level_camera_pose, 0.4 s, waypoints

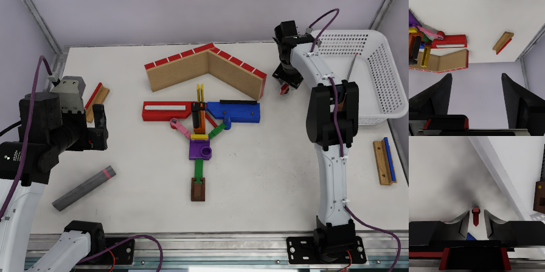R 250 884 701, 30 88 38, 78 0 -63, 38. L -299 676 405, 7 64 76, -100 0 9, 83. Camera 929, -3 87 50, 100 3 0
R563721425530588538578500437038 L425669351507564576400500509083

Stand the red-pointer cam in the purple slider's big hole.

R563720425530587538578501437038 L425669351507564576400500509084
